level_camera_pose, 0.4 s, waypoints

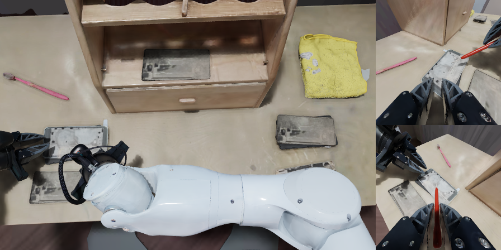R -207 751 145, -46 80 39, 65 0 76, 11. L -348 791 195, 59 67 44, 60 0 -80, 19. Camera 835, 1 96 30, 100 -2 0
R448688286454580539565500576011 L413698299559567544560500420019

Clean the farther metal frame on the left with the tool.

R448688287454580539565500576000 L413699299559567544560500420019
